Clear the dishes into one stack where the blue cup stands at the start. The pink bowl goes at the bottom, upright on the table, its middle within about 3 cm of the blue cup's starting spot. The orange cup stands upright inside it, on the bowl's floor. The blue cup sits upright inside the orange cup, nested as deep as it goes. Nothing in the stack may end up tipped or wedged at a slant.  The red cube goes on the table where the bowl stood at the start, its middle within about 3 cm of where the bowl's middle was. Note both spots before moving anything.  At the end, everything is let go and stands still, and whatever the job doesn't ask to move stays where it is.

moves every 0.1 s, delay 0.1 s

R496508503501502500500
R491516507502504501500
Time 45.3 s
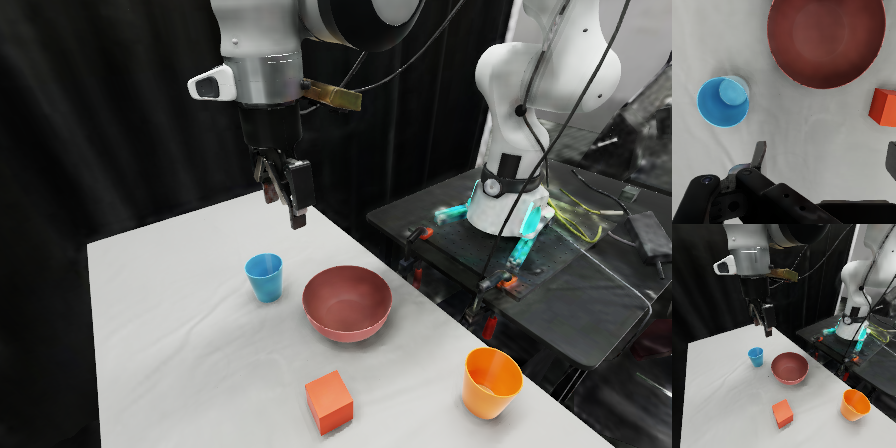C535 R477570353501600499556498417087e572458408

R485527511503507502460
R480534516504508503460
R477538519505509503460
R476539520506509503460
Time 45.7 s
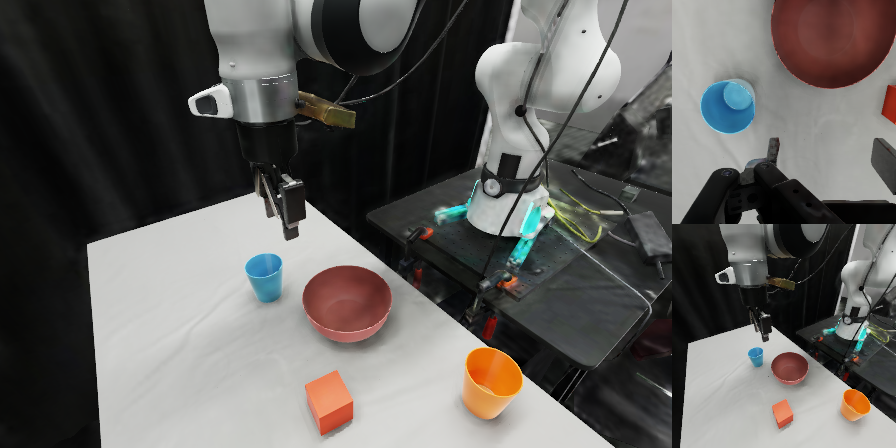C535 R473580357500600501549501413050e567460405

R476538519506509503475
R475536518506509504484
R474534517506510504494
R473532516506509504500
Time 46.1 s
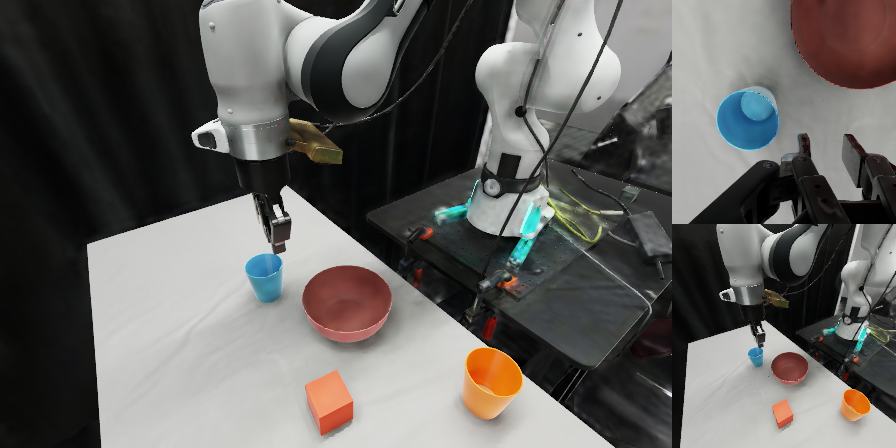C535 R469592362499600506540506409030e560464402

R477523512505507503500
R478520510504505503500
R480517508504505503500
R482515508503504503500
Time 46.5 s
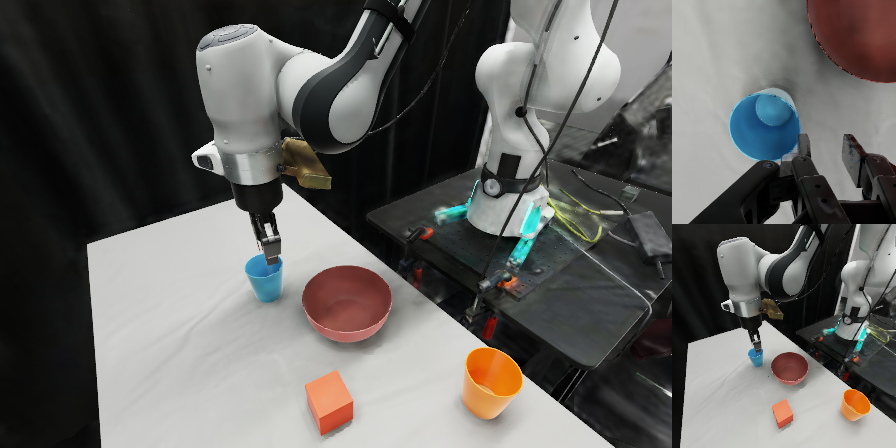C535 R465598364498600509535509407030e556467400

R483513507503504503500
R485509506503502502500
R487508505503502502500
R488507504503501502500
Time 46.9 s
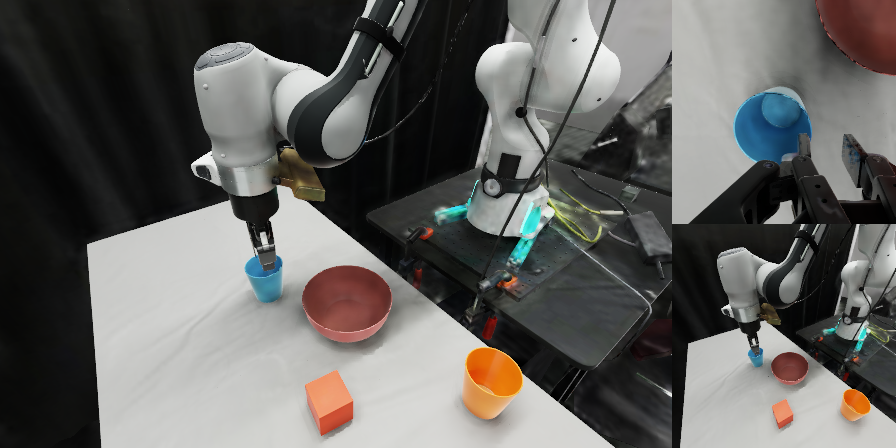C535 R463602366498599510532510406030e553469399

R489508504502501502500
R489508503502501503500
R489509504502501503500
R490507504502501502500
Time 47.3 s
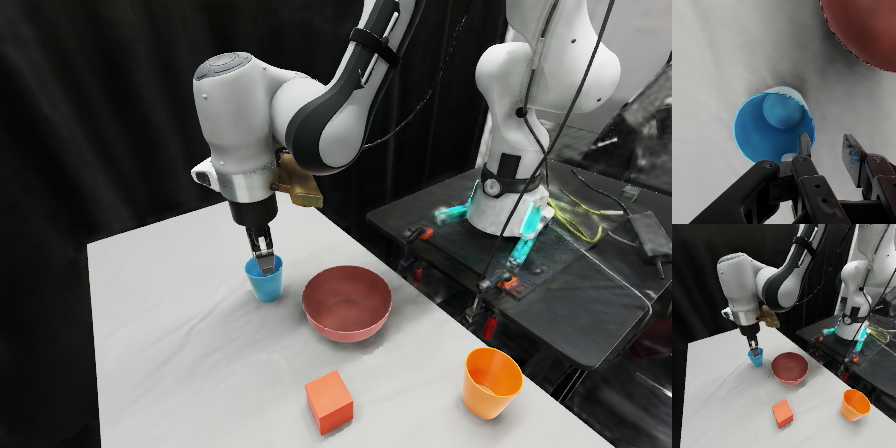C535 R462605366498599510531510406030e552471398

R491504503
R491501503
R491499502
R491498502
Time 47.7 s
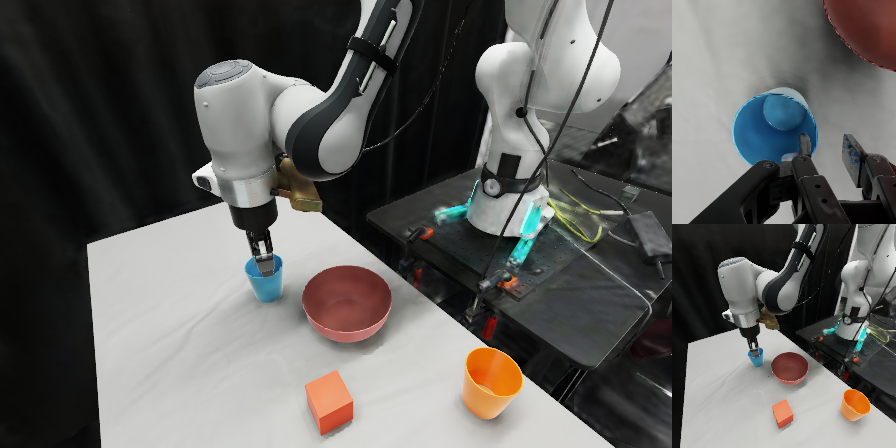C535 R462606366498599511531511406030e551471397

R491499502
R493499502
R495500502
R498501501
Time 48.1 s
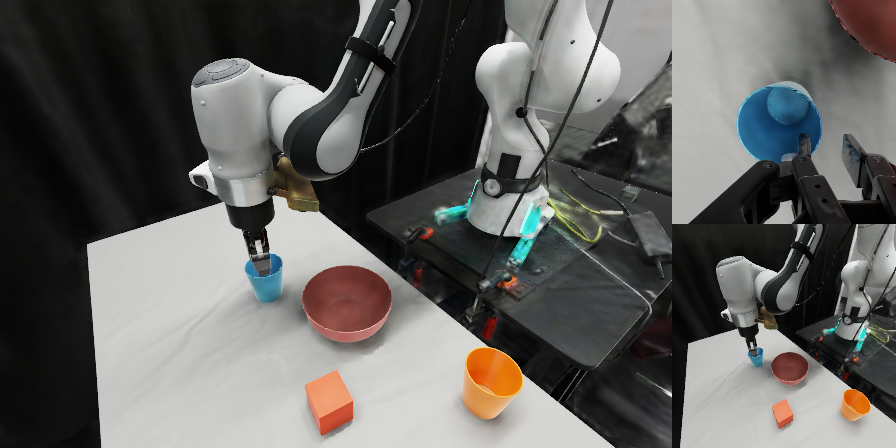C535 R460606367496599512530512406030e550471397

hold
hold
hold
hold
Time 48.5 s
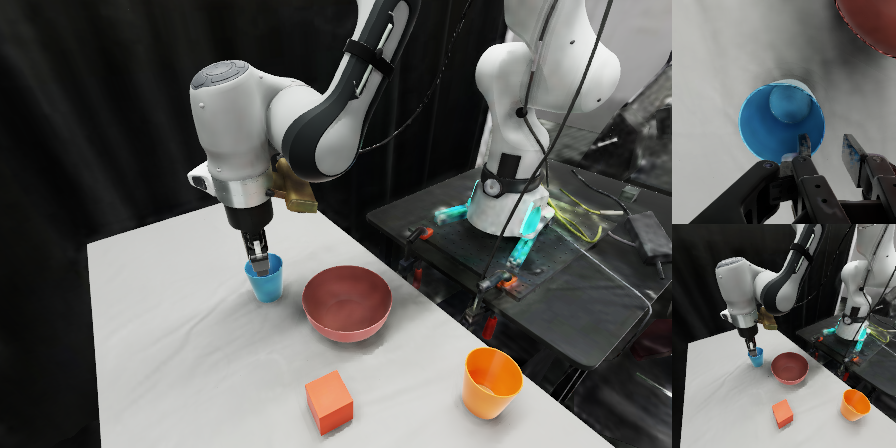C535 R460606367496599512530513406030e550472397

hold
R501509501
R501518502
R501525502
R501530503
R501523503
R500514502
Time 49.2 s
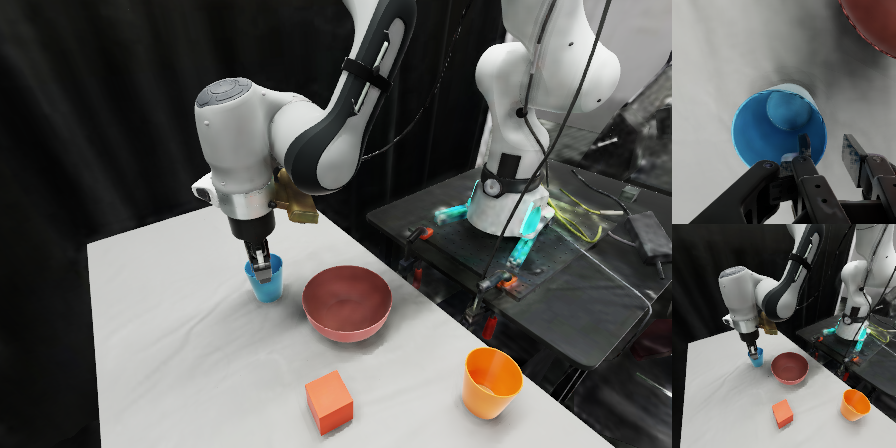C535 R460613368497599512531513406030e548474395

R500505501
hold
R499497500
R499498501
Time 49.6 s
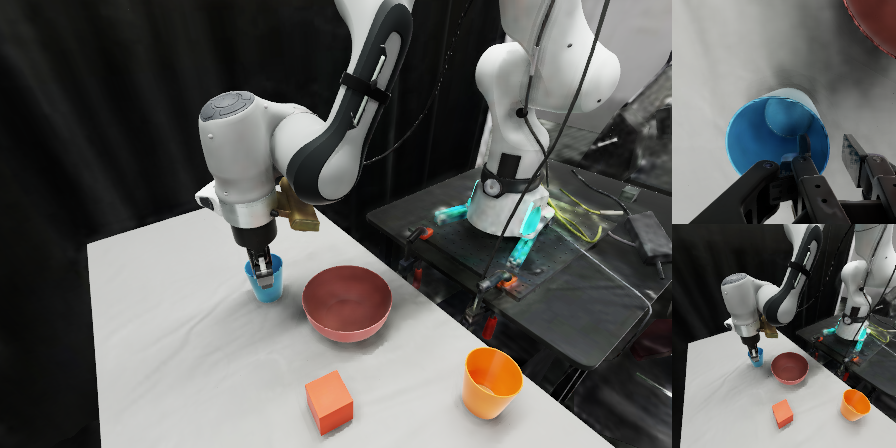C535 R460615368497599512531513406030e546476395

R500498501500500501470
R501498501500500501470
R501499501500500500470
R502499501500500500486
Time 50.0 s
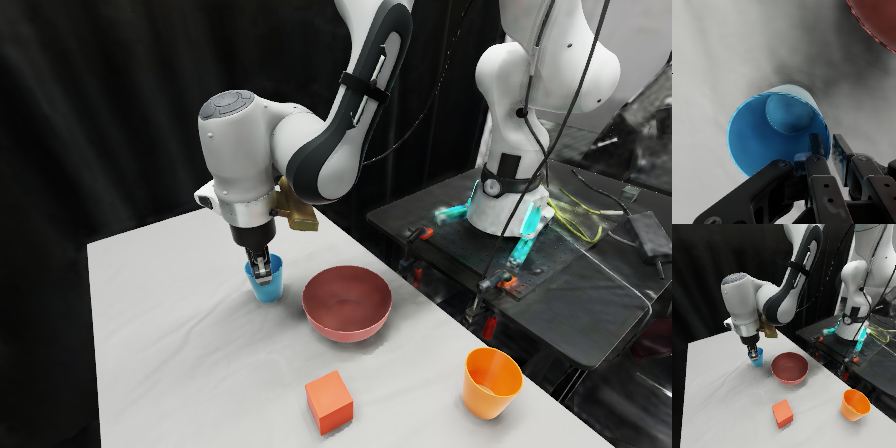C535 R460615368496599512530513406003e546476395

R503499501
R503499501
R503499501
R503499501
R503499501
R502499501
R502499501
R503487501
R503476500
R509464497500498500497
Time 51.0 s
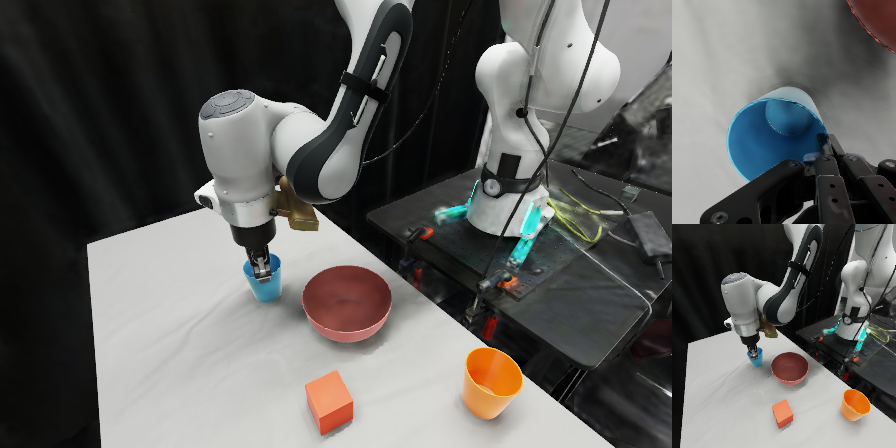C535 R459613368495599512531513406003e548474396

R515455494500496499497
R525454489500493499497
R533456484500491499497
R540463481500489499497
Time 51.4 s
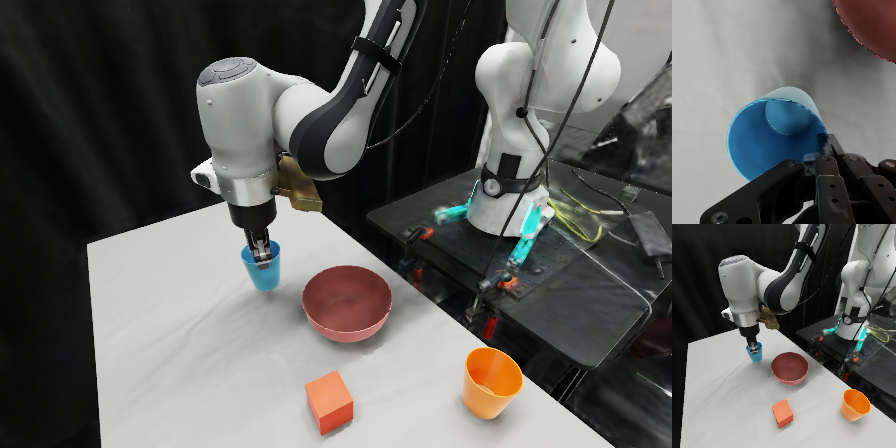C535 R464601365494599512535513407003e555468398

R544468479500488498497
R546475479500487498497
R546478478500487498497
R546483478500487498497
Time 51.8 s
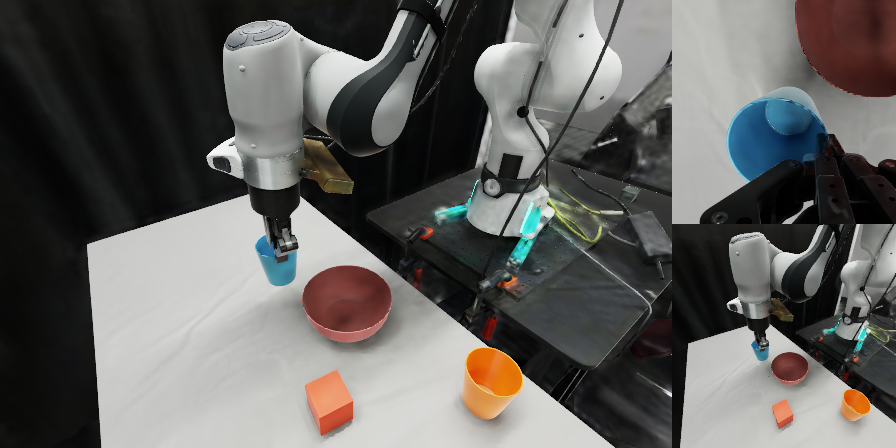C535 R476594358493599511544513411003e564463401

R546487478500487498497
R546489478500487499497
R545490478500487499497
R545490477500487499497
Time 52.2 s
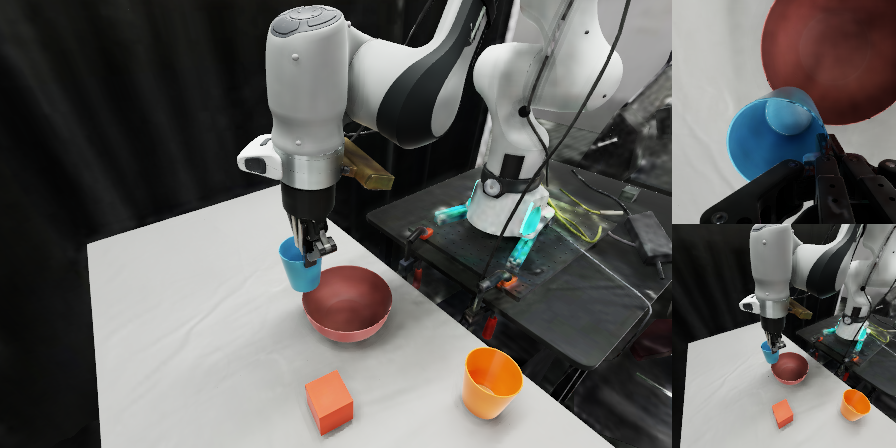C535 R488592352493599511552513416003e570460403

R544490476500488500497
R543490476499488500497
R543490476499488500497
R543490476499489501497
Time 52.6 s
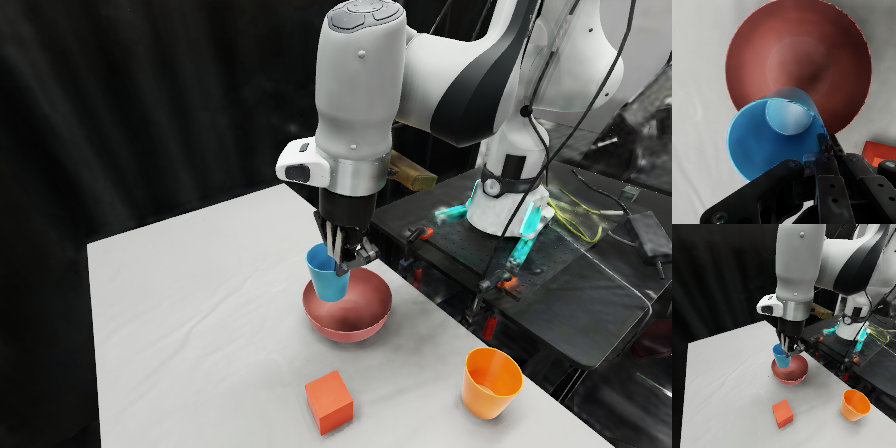C535 R503591345493599511563513423003e576458405

R542490475499489501497
R542490474499489501497
R542490474499489501497
R542490474499490501497
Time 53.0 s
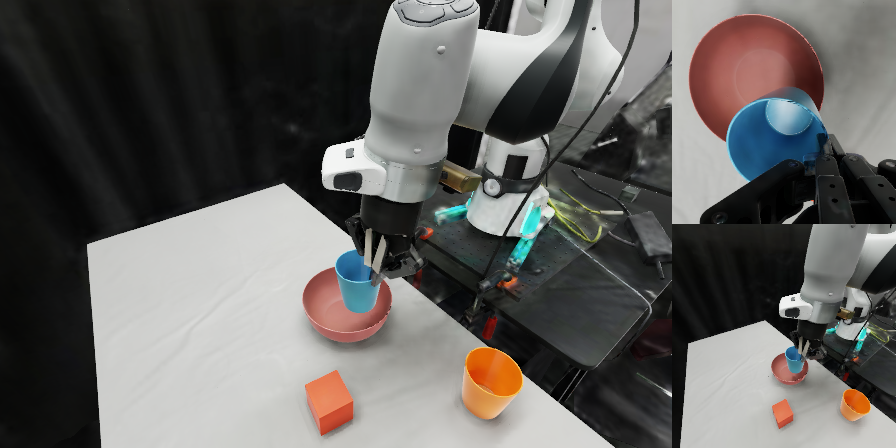C535 R514590339492599510570513430003e581456406

R542490474499490501497
R542490474499490501497
R542490474499490500497
R542490475499490500497
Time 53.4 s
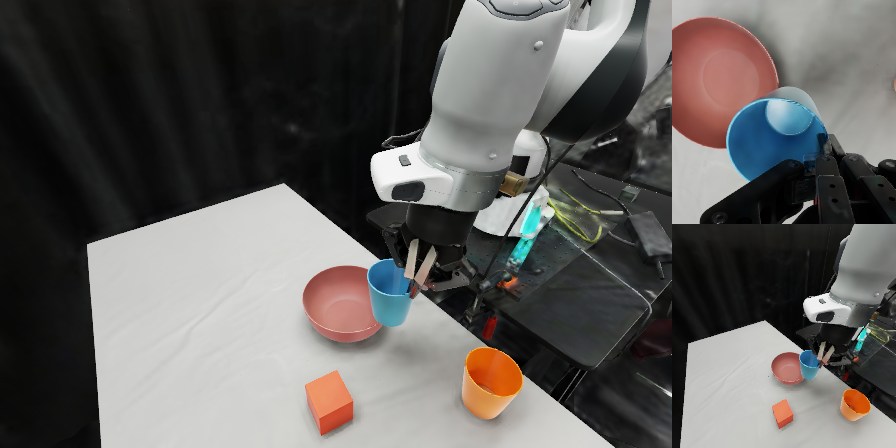C535 R528589330490599509578513439003e585456406

R543490475499490500497
R544489475499490500497
R545489474499490499497
R545489474499491499497
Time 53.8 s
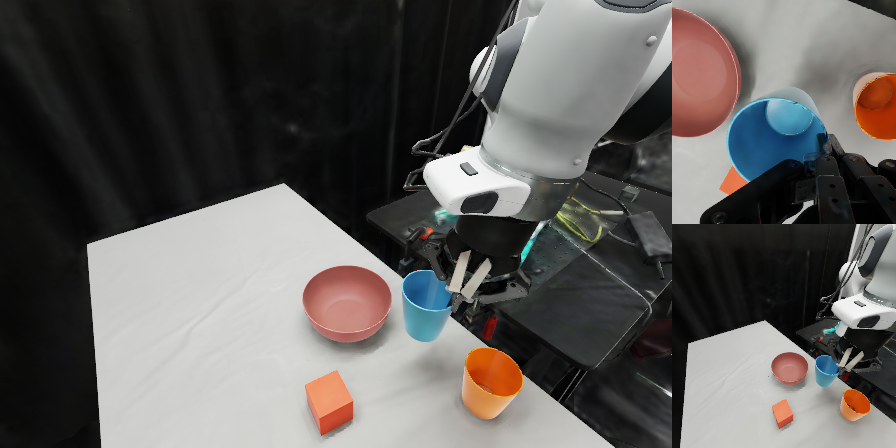C535 R538588324488599507584514447003e588455406

R543489475500491499497
R533490482500494499497
R529490483500495498497
R525491484500496498497
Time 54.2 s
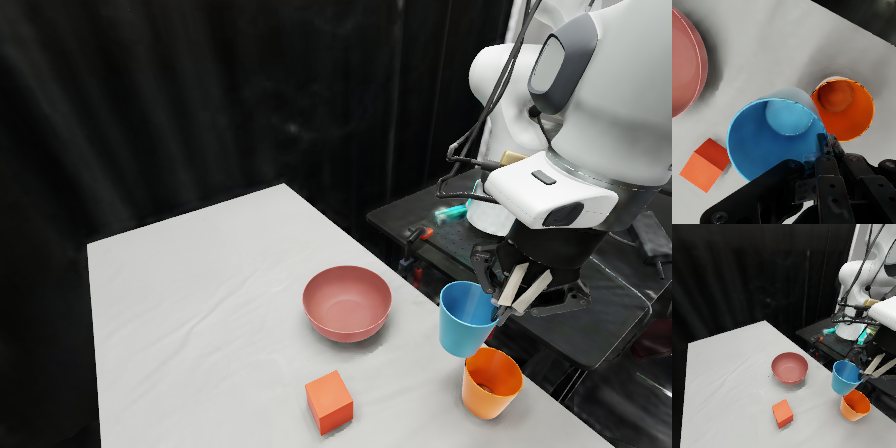C535 R550588319487599506588514455003e590455406

R523491484500496498497
R522491484500497498497
R518491486
R515494487500499498497
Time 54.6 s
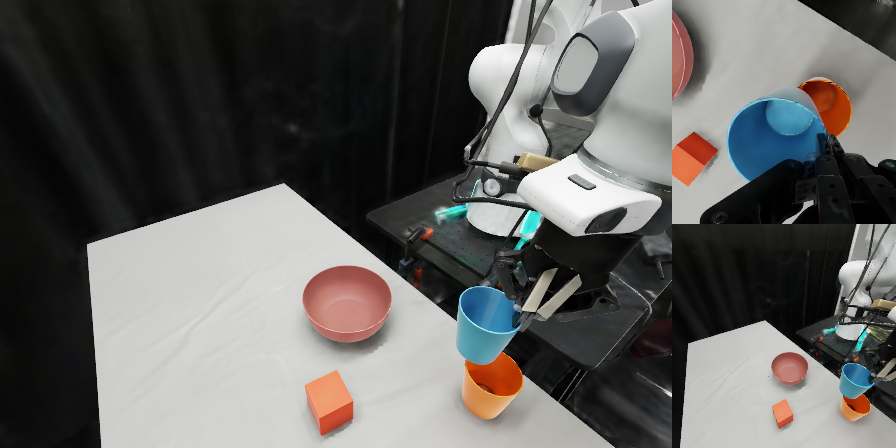C535 R554588317487599506590515458003e591455406

R512496488
R511498488500499498497
R511501487
R512503487
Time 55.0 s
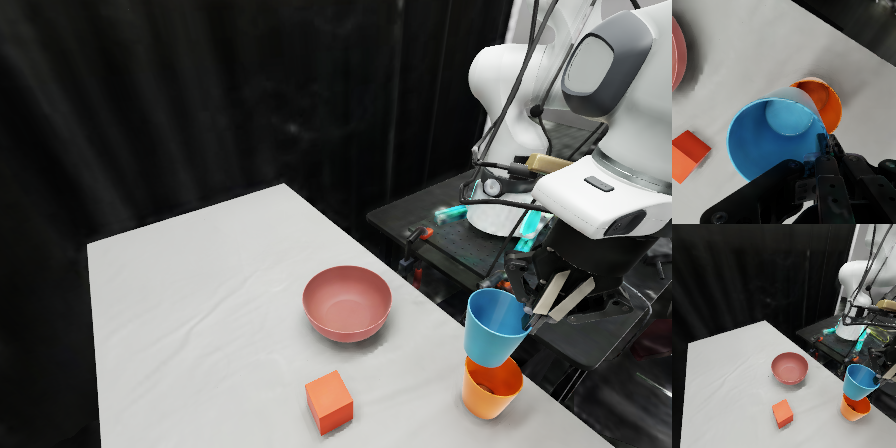C535 R556588316486599505590515459003e591455406

R511504487500499498497
R509504488
R507504488
R506504489
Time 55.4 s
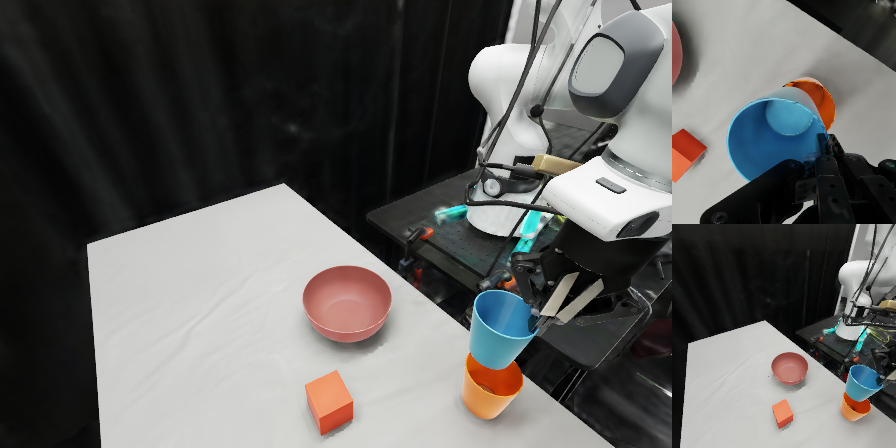C535 R557588316486599505590515460003e591455406

R506504489
R505503489
R503502489
R501501491
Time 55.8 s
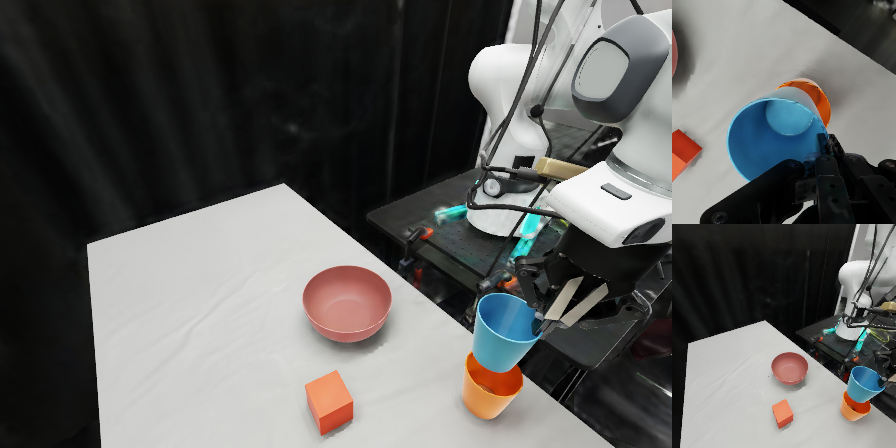C535 R559589314487599506591514460003e591455404

R501500494
R501499498
hold
R501498502
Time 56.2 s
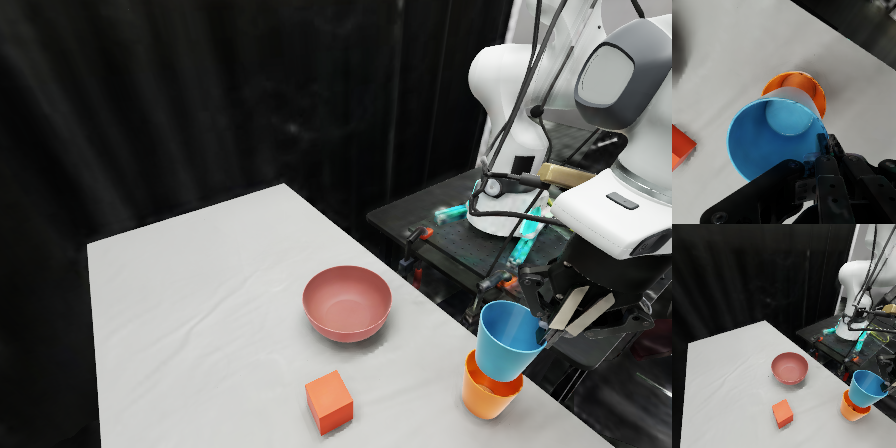C535 R558589312488599505591513460003e590456403

R501498503
R501498503
R501498503
R501498503
R500498503
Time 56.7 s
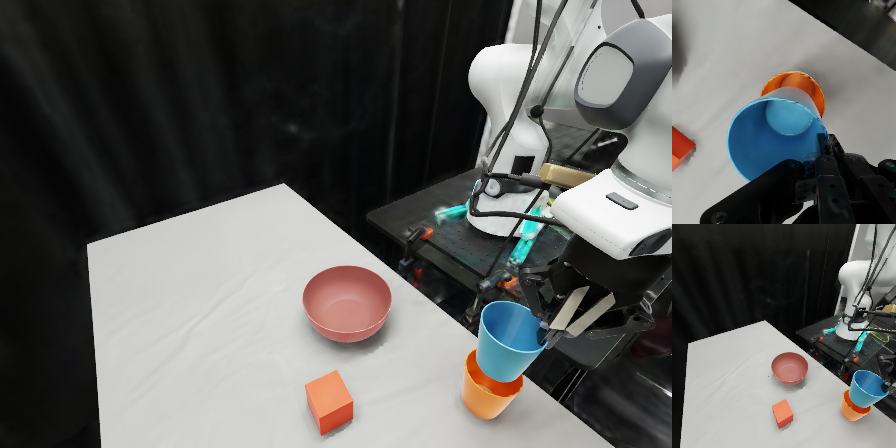C535 R559589312488599505591513460003e590456403

R500498503
R500498503
R500498503
R500498503
R500498502
R500498502
R500498502
R500498502
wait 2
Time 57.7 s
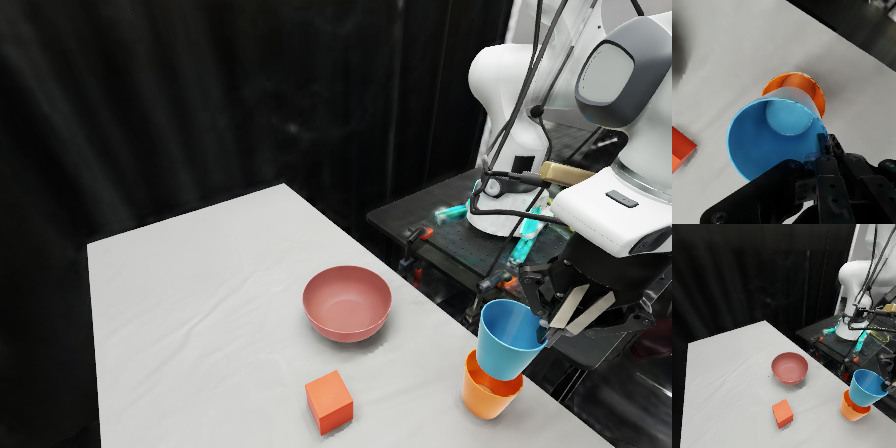C535 R559589313488599505591513460003e590456403

hold
hold
hold
hold
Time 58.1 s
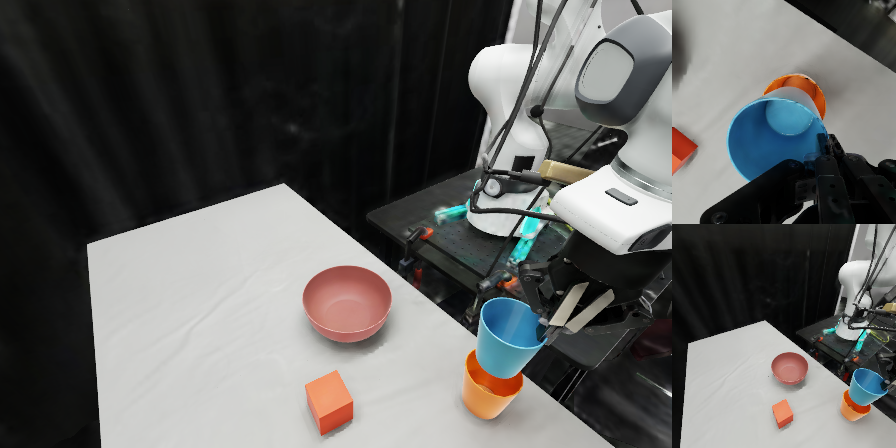C535 R559589313488599506591513460003e590456403

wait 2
R500507498
R500513497
R500523497
R500532496
R499541495
